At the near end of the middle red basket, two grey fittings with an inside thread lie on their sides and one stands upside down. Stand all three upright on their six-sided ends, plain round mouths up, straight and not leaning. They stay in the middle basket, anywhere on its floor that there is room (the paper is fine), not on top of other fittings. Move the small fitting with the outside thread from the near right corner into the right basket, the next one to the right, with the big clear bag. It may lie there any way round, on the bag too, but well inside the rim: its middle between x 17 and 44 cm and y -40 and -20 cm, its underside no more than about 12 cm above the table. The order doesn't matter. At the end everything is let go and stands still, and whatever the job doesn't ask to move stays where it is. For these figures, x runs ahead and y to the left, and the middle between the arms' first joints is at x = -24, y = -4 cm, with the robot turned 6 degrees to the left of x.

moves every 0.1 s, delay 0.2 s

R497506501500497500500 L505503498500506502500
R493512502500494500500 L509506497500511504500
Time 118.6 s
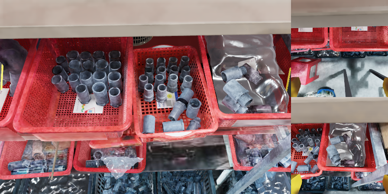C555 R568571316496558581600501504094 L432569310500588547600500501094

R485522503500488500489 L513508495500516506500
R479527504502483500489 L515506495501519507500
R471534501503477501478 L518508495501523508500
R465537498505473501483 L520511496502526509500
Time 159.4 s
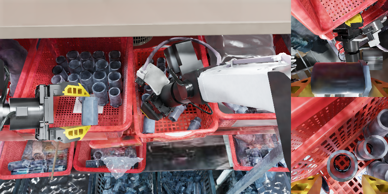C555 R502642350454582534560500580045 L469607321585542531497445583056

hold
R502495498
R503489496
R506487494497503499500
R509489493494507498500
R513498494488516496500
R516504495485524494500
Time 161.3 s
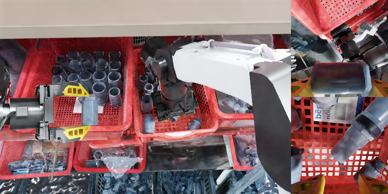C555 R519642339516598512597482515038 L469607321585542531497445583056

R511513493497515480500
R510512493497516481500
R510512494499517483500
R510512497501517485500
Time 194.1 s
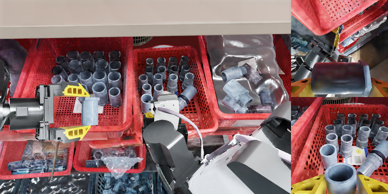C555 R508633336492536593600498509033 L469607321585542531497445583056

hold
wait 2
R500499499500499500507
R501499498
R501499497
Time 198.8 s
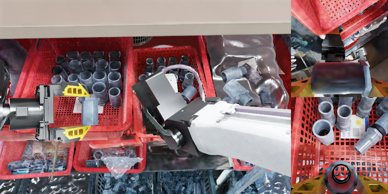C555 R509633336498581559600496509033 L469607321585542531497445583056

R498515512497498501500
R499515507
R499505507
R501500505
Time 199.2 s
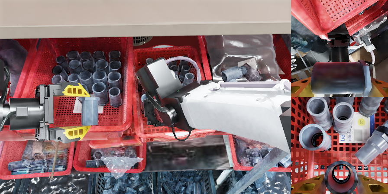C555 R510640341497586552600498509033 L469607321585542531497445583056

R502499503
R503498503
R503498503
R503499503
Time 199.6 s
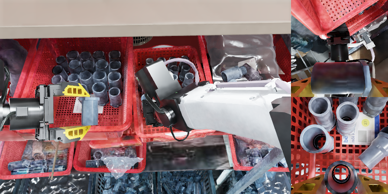C555 R508641342495585552599499510033 L469607321585542531497445583056

R502499502
R502499501
hold
hold
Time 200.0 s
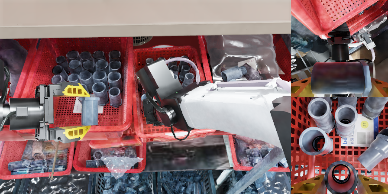C555 R509641343495585552599499510033 L469607321585542531497445583056

R501501501
R501503501
R501505501
R502507500
R502507499
R503505498
R503504498
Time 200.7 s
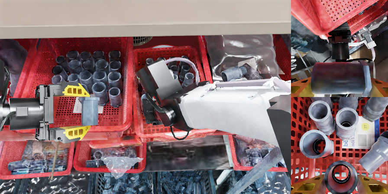C555 R508642344495585553599500510033 L469607321585542531497445583056

R503504498
R503504498499500499514
R503504497499500499513
R502504497499500499507
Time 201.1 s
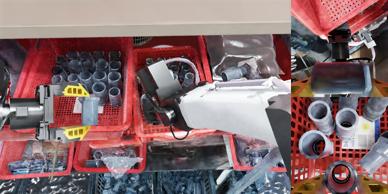C555 R509642344495584553599500510036 L469607321585542531497445583056

R501503498
R501502499
hold
hold
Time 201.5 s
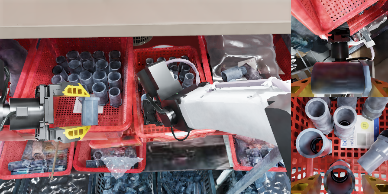C555 R509642343495585553599499510045 L469607321585542531497445583056

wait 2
R499494497 L501500498495499498490
R498488496 L503501496491499496490
R498477492502497500500 L505501493482498493490
R496463491506494502500 L506501491476497490490
R493447485513483502500 L508498491469496486490
R488439479519473502500 L509494491465495484490
R478437468522459497500 L509492493463494483490
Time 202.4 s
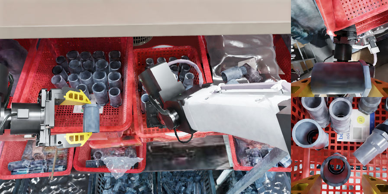C555 R511642341497586551599497511045 L470609318587543525493460591056

R469438457522449491500 L509491494462493484490
R461442450520444485506 L509491496461493485490
R458444447519443482506 L509492497458493485490
R459449445518445481500 L508494499456493485490
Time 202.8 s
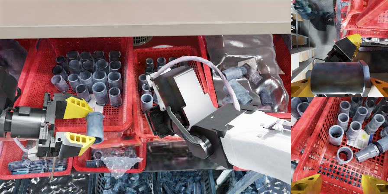C555 R508622331478573565588487545047 L473609312592536512483508598056

R461453445517448482500 L508496500455492486490
R463455452517453486500 L507497502460493488490
R463453459518456491500 L506497503464494490490
R465455470517464497500 L506497504471495492490
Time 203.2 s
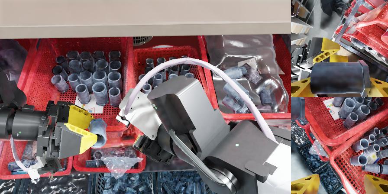C555 R499611313460572557548463580051 L474609310596526504481557580056

R467461475515469499500 L505498505477496494490
R471475486510479501500 L504497504485497496490
R475484495506487503500 L504498504492498497490
R480486499503492504500 L503498503495499498490
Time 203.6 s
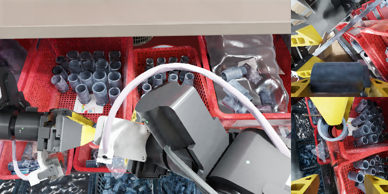C555 R491604305449569551515449585051 L475608310598519502483579559056

R484486497501494504500 L503498502496500498490
R486481496502495505500 L503499502496500499490
R487479495502495506500 L503499502
R487480495502495506500 L503499502
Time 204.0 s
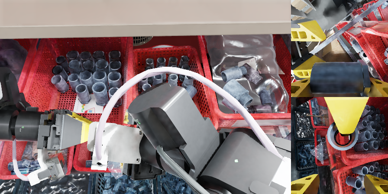C555 R488605305448569550510447584051 L475608310598518503483582555056

R487480495501495506500 L501499502
R489483496501496505500
R494488497501498504500
R498495497
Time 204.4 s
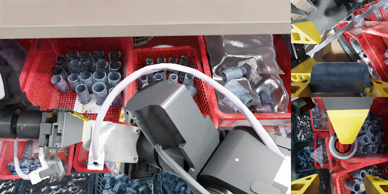C555 R487603305445568549509447584051 L476608310598518502484583554056

R500496499
R500497499
hold
hold
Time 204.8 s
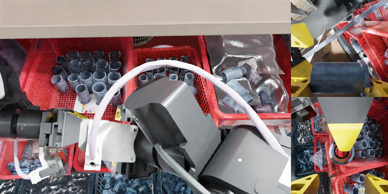C555 R485601304442566548509446584051 L476608311598518502484583554056

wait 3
R501501501
R501501501
R501502501
hold
R501502501
R502502500
R502502500
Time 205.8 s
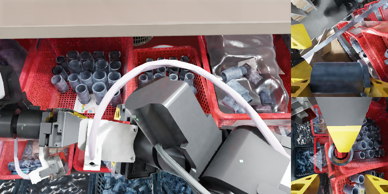C555 R485600304441565548509446584051 L476608311598518502484583554056

R497504501499502501500
R493505502499505502500
R489508502498506503500
R489514503497507501500
R491518504496507500500
R493518505497506499500
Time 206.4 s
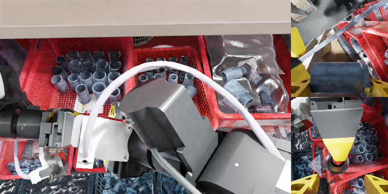C555 R481598304439561551515446583051 L476608311598518502484583554056

R494517506497505499500
R494517506498503498500
R494518506498502498500
R494516506499501497500
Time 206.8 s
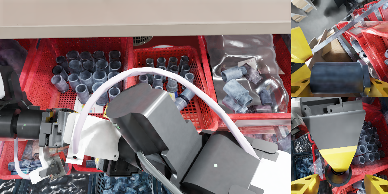C555 R479601306441561553520448583051 L476608311598518502484583554056

R496515504498501497500
R497512503499501497500
R497508502
R498506502
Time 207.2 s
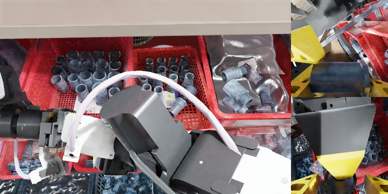C555 R477604307442562553521449583051 L476608311598518502484583554056

R498507501499500498491
R499507501499500498491
R498507501499500498482
R499505501499500499482
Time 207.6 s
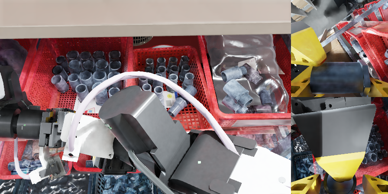C555 R477604307442562553521448583045 L476608311598518502484583554056

R499502501500500499485
R499501500500500500487
R499501500500499500491
R499501500500499500491
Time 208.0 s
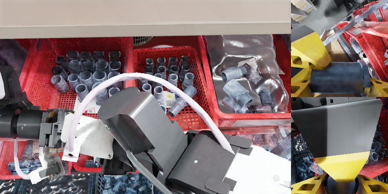C555 R477605308443563553521449583033 L476608311598518502484583554056

R499501500500499500491
hold
L501500500501500500515
L501500500500500500515
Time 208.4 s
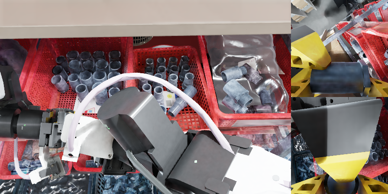C555 R477605308443563553521449583033 L476608311598518502484583554056

L501500500500500499510
R500496500 L501499500
R507496500 L497499500
R513498500 L493499499
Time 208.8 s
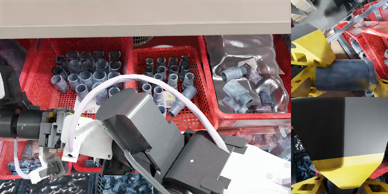C555 R477607308444564553520449584033 L476608311598518502484583554069

R524501506497506501490 L482500501502498502500
R533506513494511502490 L472502502505497504500
R543512525488522503490 L464503502504494506500
R547518530482530504490 L464505500503493508500
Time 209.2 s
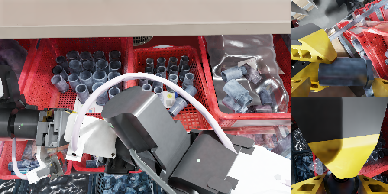C555 R478606308443563553520449583033 L475607311599516502485584553070

R547522532479535505490 L474505497501495507500
R542522535479537506490 L483503495500497506500
R540525534479539506490 L492501493499499505500
R541527533479540505490 L495501493499500504500
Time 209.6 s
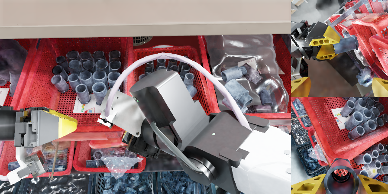C555 R493613318459573555545464582033 L464608313597521513475580554070

R542529528480540504490 L497501493498500503500
R541528524482539504490 L497502493498500502500
R541523522483539505490 L497502493
R541521521484540506490 L497501493
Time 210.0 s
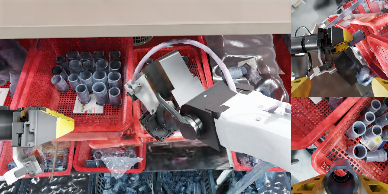C555 R505623328479585548574482565033 L463608313596523514473580554070

R538519524486540507490 L498501494
R535520524488540507490 L499501496
R526522519493531506490 L500501498
R519523513496523505490
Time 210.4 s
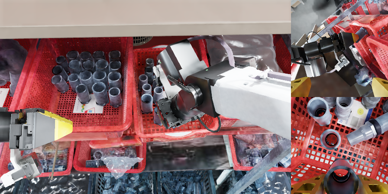C555 R518631335493593537594494534033 L462608312596524514472580554070

R511522506498514503490
R508523501498509501490
R508518497498505500490
R509515493496504499490
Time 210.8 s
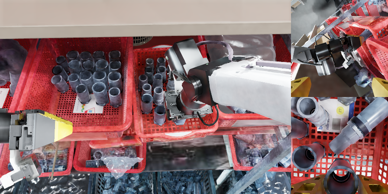C555 R521637341495593536599499514033 L462608311596525513472580553070

R510512493496503498490
R509510493497503499490
R509510494497503499490
R509509494497503499490
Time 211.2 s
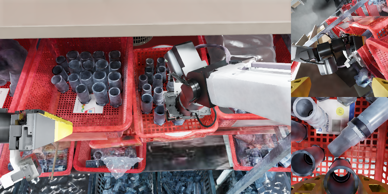C555 R521639341495593536599500513033 L462608311596525513472580553070

R508507495497503499490
R505505496498502499490
R503504497
R502503497
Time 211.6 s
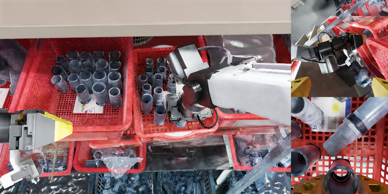C555 R523640340496594535599500511033 L462608311596525513472580553070

R502501498
hold
hold
hold
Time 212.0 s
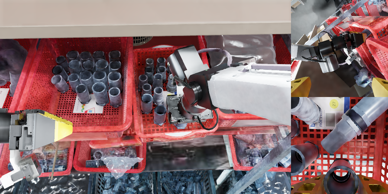C555 R523641339497594534599500510033 L462608311596525513472580553070

hold
R501502501
R500504501
R500506500
R499507501
R499505502
R499503503
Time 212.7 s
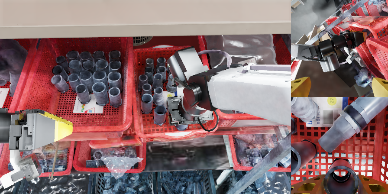C555 R524642339498594533599499510033 L462608311596525513472580553070

R499501502
R499500503
R499500503501500500514
R498500503501500500514
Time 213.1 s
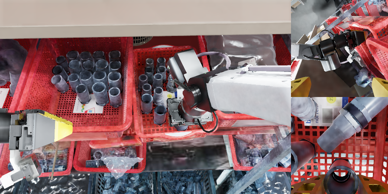C555 R524643339498595533599499510033 L462608311596525513472580553070

R498500502501500500509
R498499502
R499499501
hold
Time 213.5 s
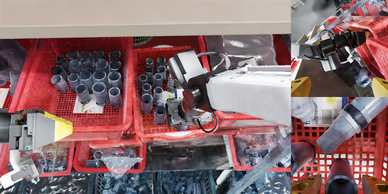C555 R524644339498594533599498510045 L462608311596525513472580553070

hold
R499499501
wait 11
R499493500
R499487499
R499478497503499501500
R498469496506498502500
R499460494514496503500
R501459489519494503500
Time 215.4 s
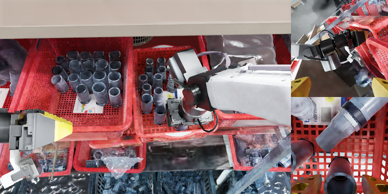C555 R524642339498595532600498510045 L462608311596525513472580553070

R506465482521493502500
R509471477520492501500
R517474472519493500500
R522474469518494500500
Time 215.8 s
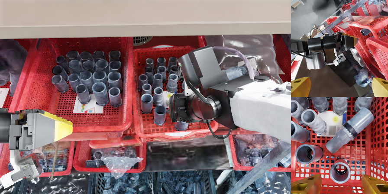C555 R525630337492585552599502512045 L462608311596525513472580553070

R530475465517496500500
R535476462515497501500
R535480460513497500500
R530484461511496500500
